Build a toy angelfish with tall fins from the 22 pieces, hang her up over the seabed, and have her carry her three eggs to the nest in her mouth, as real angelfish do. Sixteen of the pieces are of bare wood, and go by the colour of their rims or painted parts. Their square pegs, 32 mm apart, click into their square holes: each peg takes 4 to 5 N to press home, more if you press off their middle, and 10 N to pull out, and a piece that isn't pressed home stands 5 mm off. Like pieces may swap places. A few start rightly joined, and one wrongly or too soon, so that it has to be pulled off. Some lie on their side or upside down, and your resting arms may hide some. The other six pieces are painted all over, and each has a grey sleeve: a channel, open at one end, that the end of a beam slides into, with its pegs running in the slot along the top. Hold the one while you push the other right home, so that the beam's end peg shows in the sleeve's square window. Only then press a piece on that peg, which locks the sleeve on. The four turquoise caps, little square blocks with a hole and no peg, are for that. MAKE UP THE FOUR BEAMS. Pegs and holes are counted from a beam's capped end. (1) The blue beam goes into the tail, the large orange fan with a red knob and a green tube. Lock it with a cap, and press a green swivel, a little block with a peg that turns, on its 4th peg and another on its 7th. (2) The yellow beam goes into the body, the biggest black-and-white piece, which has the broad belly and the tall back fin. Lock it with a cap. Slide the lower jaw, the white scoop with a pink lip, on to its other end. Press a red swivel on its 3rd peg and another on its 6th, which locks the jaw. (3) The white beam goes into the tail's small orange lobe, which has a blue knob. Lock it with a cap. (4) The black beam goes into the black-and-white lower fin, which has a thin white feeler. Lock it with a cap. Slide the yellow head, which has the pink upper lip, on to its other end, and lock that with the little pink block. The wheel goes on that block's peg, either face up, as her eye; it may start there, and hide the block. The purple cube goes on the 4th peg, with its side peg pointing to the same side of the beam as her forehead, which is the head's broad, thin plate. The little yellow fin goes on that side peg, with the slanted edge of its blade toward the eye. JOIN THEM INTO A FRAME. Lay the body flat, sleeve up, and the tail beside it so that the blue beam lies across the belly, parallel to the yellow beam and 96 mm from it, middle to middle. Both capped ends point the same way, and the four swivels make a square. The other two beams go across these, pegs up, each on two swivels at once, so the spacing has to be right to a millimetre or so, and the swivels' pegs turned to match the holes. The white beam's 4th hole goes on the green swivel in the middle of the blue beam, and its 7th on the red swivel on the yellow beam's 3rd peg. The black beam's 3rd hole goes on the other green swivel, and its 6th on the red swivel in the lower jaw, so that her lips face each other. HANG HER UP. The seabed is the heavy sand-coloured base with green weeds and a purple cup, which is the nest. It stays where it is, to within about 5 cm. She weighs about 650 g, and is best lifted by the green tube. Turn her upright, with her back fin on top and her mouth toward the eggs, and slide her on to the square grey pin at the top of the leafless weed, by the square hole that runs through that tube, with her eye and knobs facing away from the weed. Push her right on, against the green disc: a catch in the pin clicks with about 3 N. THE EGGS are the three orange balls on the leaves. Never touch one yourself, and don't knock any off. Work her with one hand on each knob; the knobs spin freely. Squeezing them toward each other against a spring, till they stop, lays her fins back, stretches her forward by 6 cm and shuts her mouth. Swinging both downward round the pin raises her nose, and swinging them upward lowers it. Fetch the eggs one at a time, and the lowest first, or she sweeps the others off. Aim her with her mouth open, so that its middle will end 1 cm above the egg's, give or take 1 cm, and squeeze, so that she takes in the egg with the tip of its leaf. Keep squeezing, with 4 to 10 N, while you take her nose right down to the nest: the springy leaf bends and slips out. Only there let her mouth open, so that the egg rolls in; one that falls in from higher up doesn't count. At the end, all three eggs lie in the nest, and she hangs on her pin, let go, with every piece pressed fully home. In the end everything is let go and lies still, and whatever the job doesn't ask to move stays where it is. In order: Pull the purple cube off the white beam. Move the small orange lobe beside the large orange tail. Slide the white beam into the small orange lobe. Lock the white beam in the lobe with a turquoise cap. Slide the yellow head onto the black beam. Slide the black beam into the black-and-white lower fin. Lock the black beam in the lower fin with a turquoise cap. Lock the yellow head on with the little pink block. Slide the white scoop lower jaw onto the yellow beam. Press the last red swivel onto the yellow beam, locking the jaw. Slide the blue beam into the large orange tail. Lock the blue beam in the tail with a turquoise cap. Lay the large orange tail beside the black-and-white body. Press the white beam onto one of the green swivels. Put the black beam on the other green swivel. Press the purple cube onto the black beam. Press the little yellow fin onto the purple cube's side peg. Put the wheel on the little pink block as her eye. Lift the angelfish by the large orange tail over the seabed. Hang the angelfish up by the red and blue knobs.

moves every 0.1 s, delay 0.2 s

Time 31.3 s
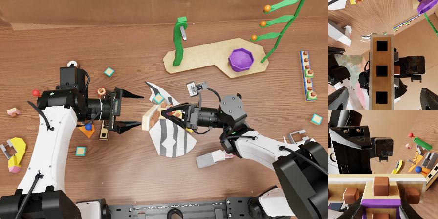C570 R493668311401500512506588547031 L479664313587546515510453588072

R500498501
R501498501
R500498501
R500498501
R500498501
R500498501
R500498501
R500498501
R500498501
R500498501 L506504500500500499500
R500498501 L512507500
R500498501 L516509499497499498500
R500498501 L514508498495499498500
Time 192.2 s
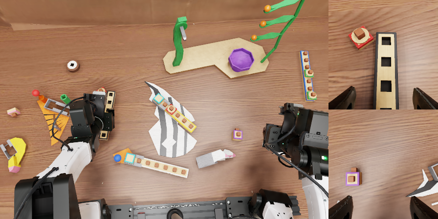C570 R578683301505587550599501488057 L442708330506570571600498493057

L502514500501500501500
L502518498
L501517497
L500510498
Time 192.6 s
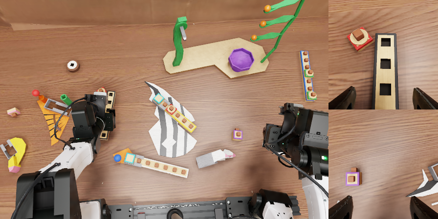C570 R578683301505587550599501488057 L443711330506569572600499493057

L500508499
L500507500
L500509500
L501508499
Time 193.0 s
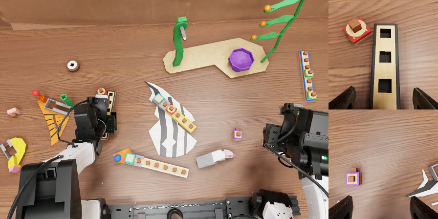C570 R578683301505587550599501488057 L442715330505569572600499494057

L501507499
L501506499
L500504500
L500504499
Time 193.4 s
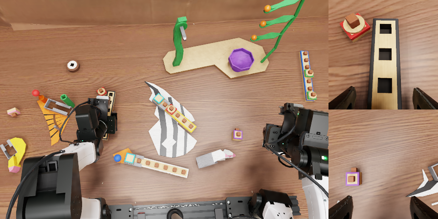C570 R578683301505587550599501488057 L443716330505569572600499494057

L500502500500500500460
L500501500500500500460
L500501500500500500464
L500500500500500500470
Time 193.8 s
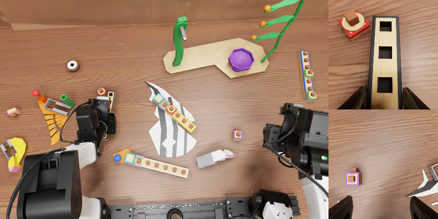C570 R578683301505587550599501488057 L443717330505569572600499494031

L500501500500500500470
L500500500500500500470
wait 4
R499486500505493499520 L499478506501500499490
R498473501509487499520 L498455511502499498490
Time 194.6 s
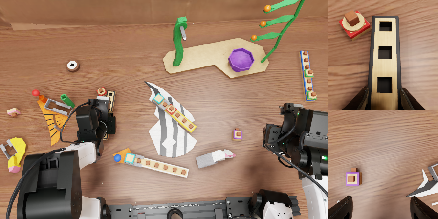C570 R578683301505587550599501488057 L443717330505569572600499494031

R495461503514481498510 L499439514499498492490
R490452507517477498500 L499430518498496488490
R483452508518474498500 L501429519497495483490
R478454509518473498500 L503433514496495481490
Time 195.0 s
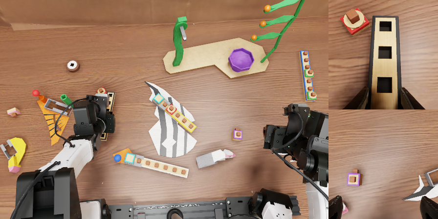C570 R578673301499580560600500502077 L443706329508579561600492497031

R471459510518473498500 L507437511494495480490
R467461511518473498500 L509437509493495480490
R463468513519474498500 L512437510493495479490
R459471515519474498500 L513441510492494479490
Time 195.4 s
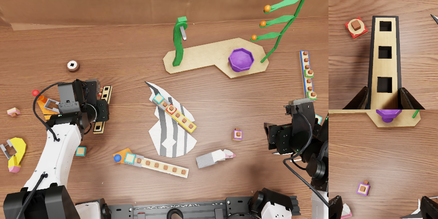C570 R572663305485569570597495525077 L444690328520585549596474506031

R456481513518475499500 L517448508490494479490
R456493511515476499500 L520451507489494479490
R457503509512478499500 L526453509490494479490
R459506508511479499500 L532455512490494479490
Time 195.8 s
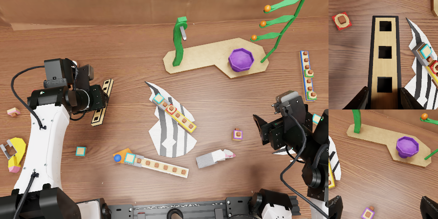C570 R561655310469554578588484545077 L448677328531587538590460517031

R472506504506485500500 L526467510494495483490
R473508504506485500500 L534476509494496483490
R468505507509483499500 L540482507490495482490
R473508504506485499500 L535484506492497484490
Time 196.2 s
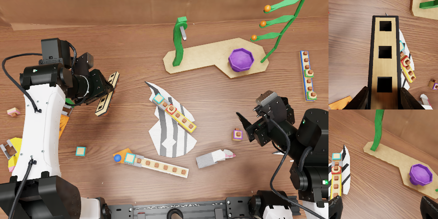C570 R549654314454542579577474558077 L457669332544585531581448528031

R472511505505485498500 L537486506491496483490
R468509507508483498500 L540486506489495482490
R473509504505485499500 L535486505491496485490
R472512503505484498500 L537487505490495483490
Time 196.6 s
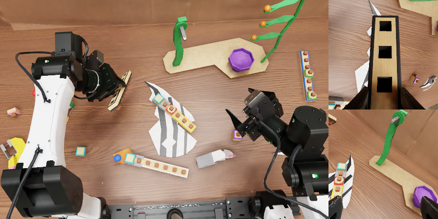C570 R541653317444534576568466565077 L466668334552581525573442536031

R468509506508482498500 L540486506489495482490
R473509503506484498500 L534485506491496484490
R472511502506484497500 L538485506490496483490
R468510504508482497500 L541484508489495482490
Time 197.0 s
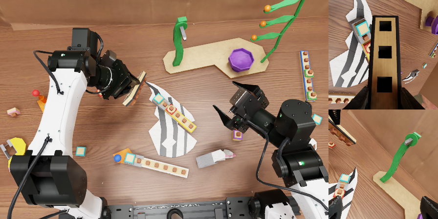C570 R533654320434529569557459571077 L477669335562577517564438547031

R473508501506484498500 L535484507491496484490
R472513501506484497500 L537485505489496483490
R468509503509481498500 L540484507488495481490
R473511501506484498500 L534485505490496484490
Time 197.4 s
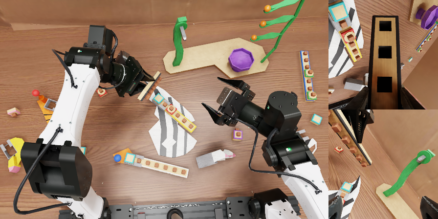C570 R524654324424522561544449574077 L488668338571569514552435556031

R476518499506483497500 L537487502486497483490
R475516499511481497500 L539487503485496481490
R479519498507484497500 L533490501487497484490
R483522496502488498500 L528499496483497484490
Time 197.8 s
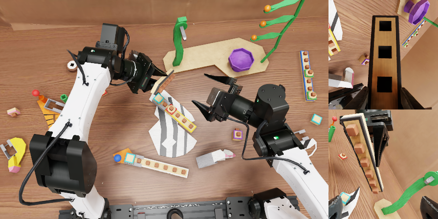C570 R517655327417517552534441573077 L498667341579560513541433562031

R485517496502492499500 L523507496482497484490
R488516496500494499500 L519509496483498486490
R488519497498496499500 L512512492485500489490
R489517499498497499500 L507510492490501492490
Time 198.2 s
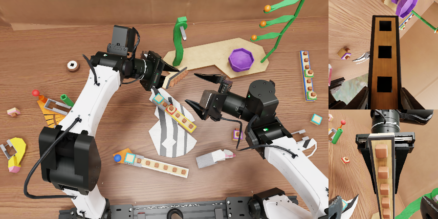C570 R512659328413516546526437573077 L506670343586550511528436571031

R489518499497498499500 L504508494493501493490
R493516500497499499500 L503505495495502495490
R497512499 L503504495496502496490
R499510499 L503503496498502496490
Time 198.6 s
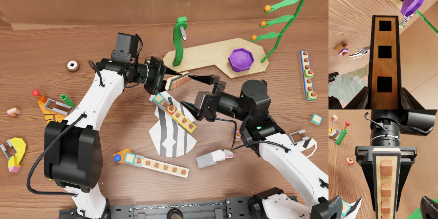C570 R509662328412517544524437573077 L507674342588547509525439575031

R499509498 L502505496498502496490
R499509498 L502505496498502496490
R499509498 L502506496498503496490
R499509498 L502504496498503496490
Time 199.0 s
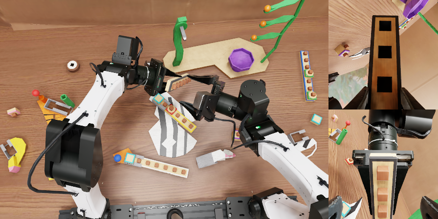C570 R509662328412517544524437574077 L507677342588547509525439575031

R499509498 L502501496498503496490
R499508499 L502498496499502496490
R499506499 L502496497499502496490
R500502499 L502496496499502496490
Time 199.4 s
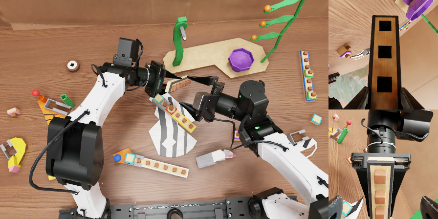C570 R509663328412518543524438574077 L507678342588547509525440576031

R500502499 L502495497499502496490
L502495496499502496490
L502494496499503496490
L502495496499503497490
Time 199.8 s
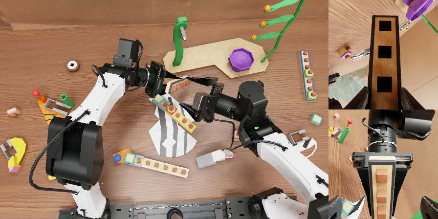C570 R509664328412518543524438575077 L507679342588547509525440576031

L502494497499503497490
L502494497500502496490
L503493498500502496490
L502494498500502496490
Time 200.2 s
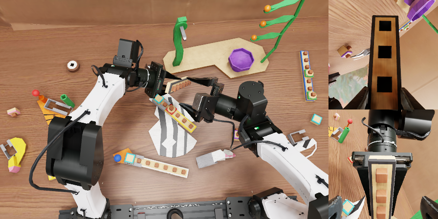C570 R509664327412518543524438575077 L507679341588547508525440576031

L502494497499503497490
L502494497499503497490
L502493497500503496490
L503492499501502496490
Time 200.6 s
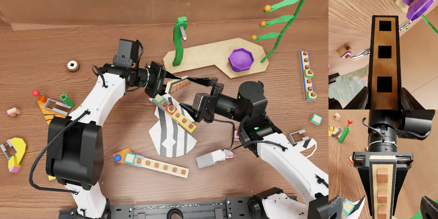C570 R509664327412518543524438575077 L507679341588547508525441577031

L503492498501503496490
L502493498500503496490
L502493498500502496490
L502493498500502496490
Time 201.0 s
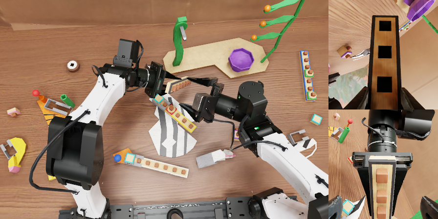C570 R509664327412518543524438575077 L507679341588547508525440576031

L502493497500503496490
L502493497500503497490
L502493497500503496490
L502493497500502496490
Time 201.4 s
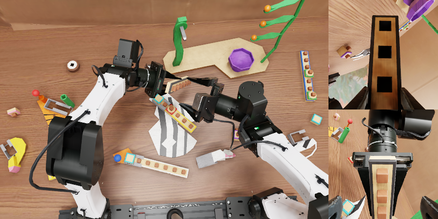C570 R509664327412518543524438575077 L507679341588547508525440576031

L502493498500502496490
L502493497500503496490
L502493497500503497490
L502493497500502497490
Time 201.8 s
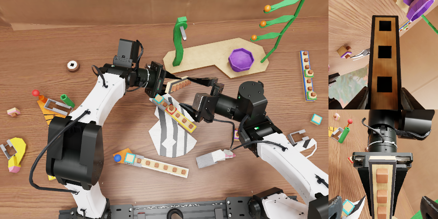C570 R509664327412518543524438575077 L507679342588547509525440576031

L502493497500502496490
L502493498500502496490
L502493497500503497490
L502493497500503497490
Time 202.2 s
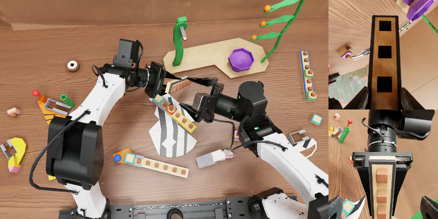C570 R509664327412518543524438575077 L507679342588547509525440576031

L502493497500502497490
L502492498501502496490
L502492498500502496490
L502493498500502497490
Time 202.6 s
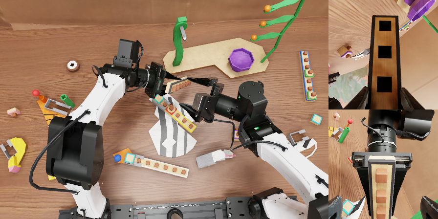C570 R509664327412518543524438575077 L507679341588547508525440576031

L502493497500503497490
L502493497500503497490
R494501504500499502500 L502493498500502496490
R488502507501498503500 L502492498501502496490
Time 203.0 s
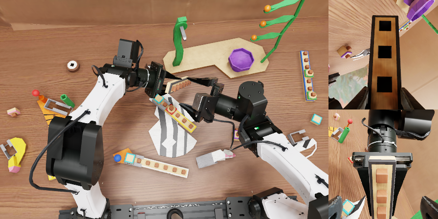C570 R509664327412518543524438575077 L507679341588547508525441577031

R485505508499498504500 L502492498500502496490
R486503508499498504500 L502493497500503497490
R488500508499499503500 L502493497500503497490
R490497508 L502493497500502497490
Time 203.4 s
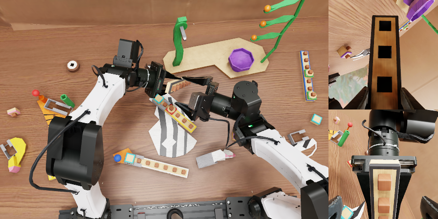C570 R505666329410514541524438575077 L507679342588547509525440576031

R491493509 L502492498500502496490
R491488510503501502500 L502492498500502496490
R493486511504501502500 L502492498500503496490
R493484512504502502500 L502492498500503496490
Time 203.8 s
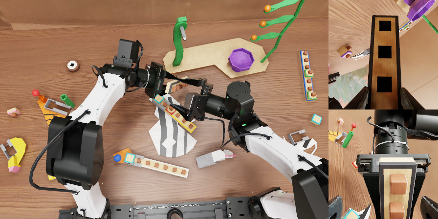C570 R502670329409516539523441578077 L507679341588547508525440577031

R493484512504502502500 L502492498500502496490
R494483511504501502500 L502492498501502496490
R496484510504501501500 L502493498500502497490
R497483509504501501500 L502493497500503497490
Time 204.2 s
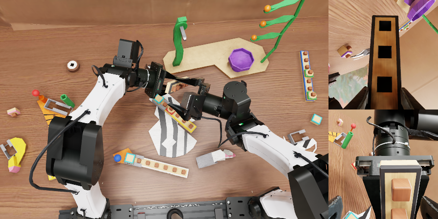C570 R500670330409515539524442578077 L507679341588547508525440576031

R497484509504501501500 L502493497500503497490
R497485508504501501500 L502493498500502497490
R498485508504501501500 L502492499501502496490
R498486508504501501500 L502492498501502496490
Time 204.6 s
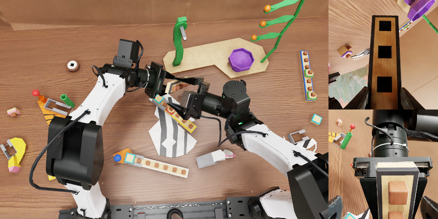C570 R500670330409515539524441577077 L507679341588547508525441577031

R498486508504501501500 L502493498500502496490
R498486508504501501500 L502493497500502497490
R498486508504501501500 L502493497500503497490
R498486508504501501500 L502493497500503497490
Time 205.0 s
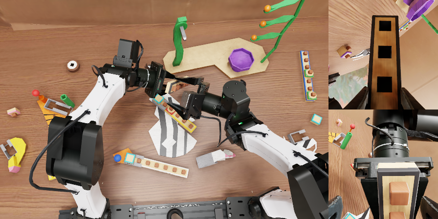C570 R500669330409515539524441577077 L507679342588547509524440576031

R498488507503501501500 L502493497500502497490
R499493504 L502492498500502496490
R499497502 L502493498500502497490
R500498501 L502493498500502497490
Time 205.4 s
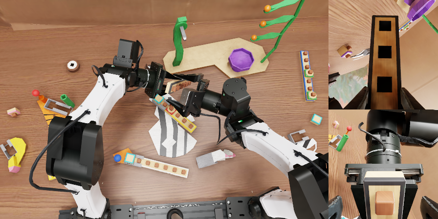C570 R499666332409513540525439575077 L507679341588547508525440576031

R500498501 L502493498501503496490
L502492498500502496490
L502493498500502497490
R499498501 L502493498500502497490
L502492498501502496490
L502493498500502496490
L502493498500502497490
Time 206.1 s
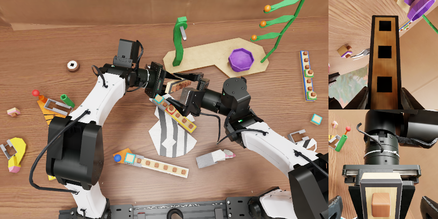C570 R499666332409512540525439575077 L507679341588547508525440576031

R500500500500500500460 L502493497500503497490
R500500500500500500460 L502493497500503497490
R500500500500500500460 L502493497500502497490
R500500500500500500462 L502492498500502496490
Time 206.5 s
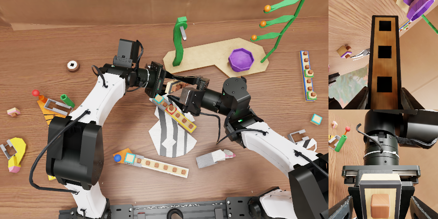C570 R499666332409512540525439575038 L507679341588547508525440576031

R500500500500500500470 L502493498500502497490
R500500501500500500470 L502493498500503497490
R500500500500500500470 L502493498500503497490
L502492498500502496490
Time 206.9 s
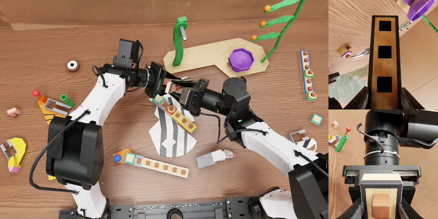C570 R499666332409513540525439575031 L507679341588547508525440576031

L503492498501502496490
L502493498500502497490
L502493498500503497490
L502493498500503497490
L502492498500502497490
L502492498501502496490
L502492498500502497490
L502493498500502497490
L502493498500502497490
L502492498500502497490
L502492498500502497490
L502492498500502497490
L502493498500502497520
L502492498500502497520
L502493498500502497517
L502493498500502497500
L502493498500502497500
L502494499500502497500
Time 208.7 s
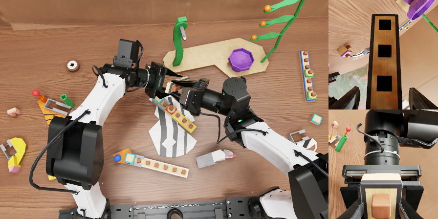C570 R499666332409513540525439575031 L507679341588546508524440576050

L501494499500502497500
L501494499
L501494499
L501495500
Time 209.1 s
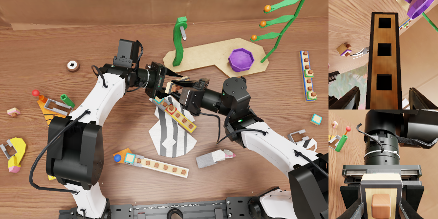C570 R499666332409513540525439575031 L507679341589546507524440576050

L501495500
L501495500
L501495500
L501495500
L501495500
L501496501
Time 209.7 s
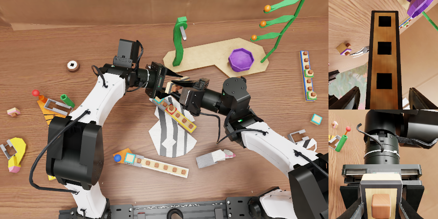C570 R499666332409513540525439575031 L508678341589545507524440577050

L500497501
L500498502
L500498502
L500498502
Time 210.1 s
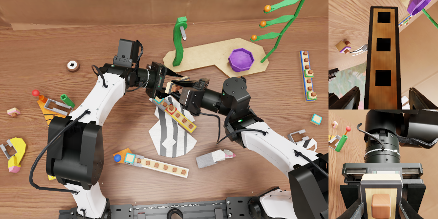C570 R499666332409513540525439575031 L508678341590544506524440576050

hold
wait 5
L483483502503500500500
L467465504505499500500
L458462504510499503539
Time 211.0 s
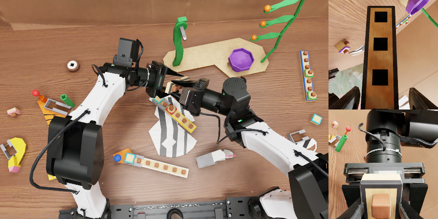C570 R499666332409513540525439575031 L506676339589545504525443578050

L455466502514499507539
L460471495515501509519
L459478493516501511500
L456486492516501513500
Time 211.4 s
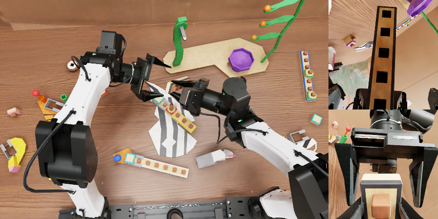C570 R499666332409513540525439575031 L493670338587550505527445579088

L453492491514500514500
L465493494513501512500
L465494494513501512500
L462495491511501513500
